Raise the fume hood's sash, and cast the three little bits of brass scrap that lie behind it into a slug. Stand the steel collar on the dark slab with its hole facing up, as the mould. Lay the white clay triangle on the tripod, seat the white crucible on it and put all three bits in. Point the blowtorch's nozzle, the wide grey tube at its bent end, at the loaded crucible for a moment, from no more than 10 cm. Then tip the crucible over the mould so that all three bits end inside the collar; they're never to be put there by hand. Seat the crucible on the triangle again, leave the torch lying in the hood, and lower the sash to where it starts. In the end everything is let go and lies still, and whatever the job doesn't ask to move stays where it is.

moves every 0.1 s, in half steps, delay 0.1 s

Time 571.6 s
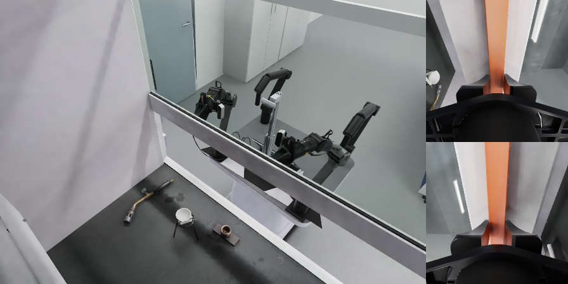C543 R485673472463497407499600497020 L555672408413498451500400504020

R500628497516500493490 L501630501509500483490
R499628499516500493490 L501628501510500485490
R499628499516500493490 L503630500510500485490
R497628500516500493490 L503630500510500485490
R499628499516500493490 L503630500509500483490
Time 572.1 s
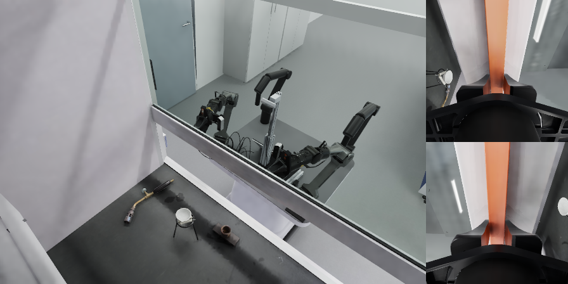C543 R485691472464497407499600497020 L555689408413498451500400504020

R500630500516500493490 L504630502509500483490
R500630500516500493490 L504630502509500483490
R500630500516500493490 L504632502509500483490
R499632501516500493490 L504634502509500483490
R499632501516500493490 L506634503509500483490
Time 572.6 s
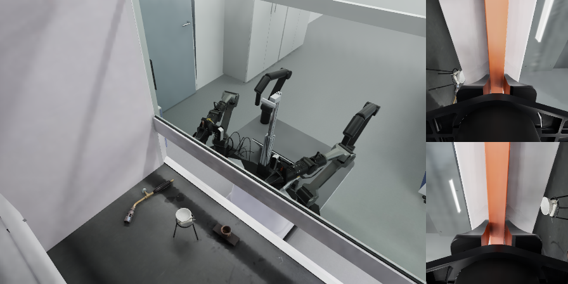C543 R485708472464497407499600497020 L555706408413498451500400504020

R500632503516500493490 L506634503509500483490
R500634503517500492490 L506634503509500483490
R500634503517500492490 L506636503509500483490
R500634503516500493490 L507636504509500483490
R501638504516500493490 L508638503507500485490
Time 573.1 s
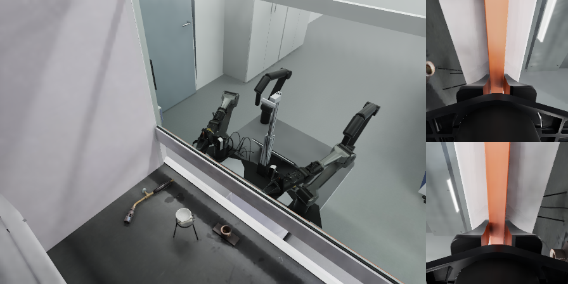C543 R485724472464497407499600497020 L555723408413498451500400504020

R500638506516500493490 L510640505507500485490
R500640506517500492490 L510642505510500485490
R501640507517500492490 L511642506510500485490
R503634509517500492490 L511636506510500485490
R503630509517500492490 L513630507509500483490
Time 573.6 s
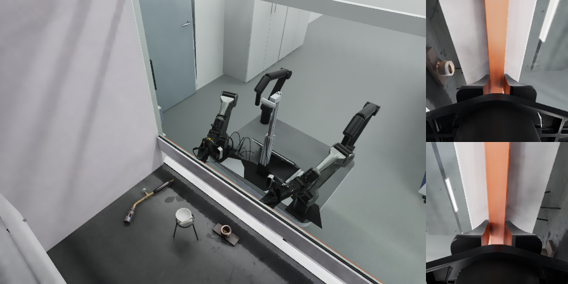C543 R485741471464497407499600497020 L555739408413498451500400504020

R501620510517500492490 L513620507507500485490
R503610511517502492490 L513612507509502483490
R503596511517502492490 L514598509509502486490
R503586511519500493490 L514586509509502486490
R503576511517500492490 L514576509509500486490
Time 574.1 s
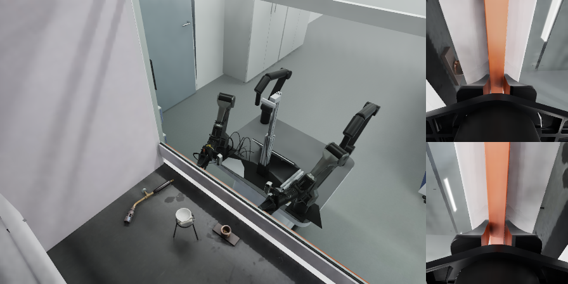C543 R485752471464497407499600497020 L555751408413499452500400503020

R503568511517500492490 L515570510510500485490
R503552509517500492490 L513552507509500486490
R503536506514500492490 L511538506507500487490
R500524503513500493490 L507524504505500490490
R499514499511500495490 L503514503504500493490
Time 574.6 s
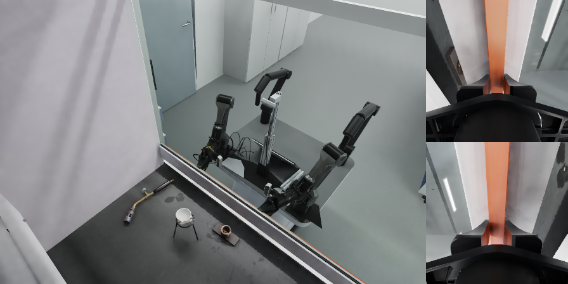C543 R485754471464497407499600497020 L555752408412499452499400503020

R499510496509500495490 L501510501504500493490
R497508494506500497490 L500508500503500494490
R499508496506500497490 L500508500
R499508496506500497490 L500508500
R499508496506500497490 L500508500
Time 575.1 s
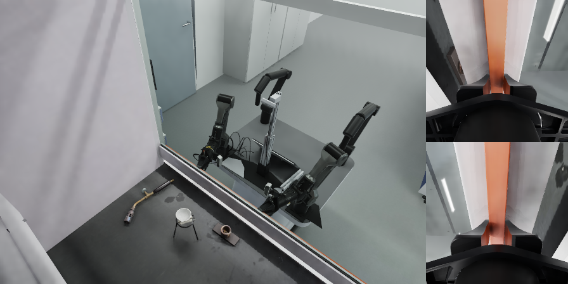C543 R485754471464498407500600498020 L555752408412500452498400502020

R497508494506500497490 L500508500
R496508496506500497490 L500508500
R499508496 L500508500
R499508496 L500508500
R499508496 L500508500
R499506496 L500506500
